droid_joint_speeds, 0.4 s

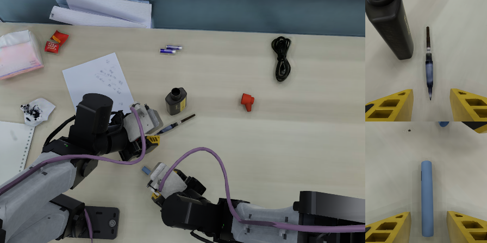R joints 83 82 10 26 21 19, 94 33 13, 44 59 -68, 81 -58 2, 34. L joints -19 67 14 3 30 30, 213 70 51, 37 -66 -66, -87 -50 1, 35. Camera 14 -15 796, 29 2 -96, 5 -100 0

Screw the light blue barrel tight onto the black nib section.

[-0.01, 0.10, -0.03, 0.14, 0.00, 0.01, 0.64, 0.00, 0.00, 0.00, 0.00, 0.00, 0.00, 0.64]
